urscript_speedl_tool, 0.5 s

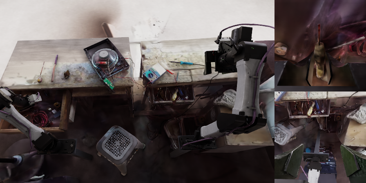R 377 620 441, -2 88 47, 100 0 5, 87. L -783 1030 423, 4 97 24, 43 20 -88, 26. Camera 933, 0 88 47, 100 0 0

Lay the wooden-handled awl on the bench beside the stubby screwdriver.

speedl(in_tool([0.000, 0.000, 0.000, 0.00, 0.00, 0.00]), a=5) # right
rq_move(0) # right
speedl(in_tool([0.040, -0.037, -0.223, 0.14, 0.00, -0.40]), a=5) # left
rq_move(255) # left
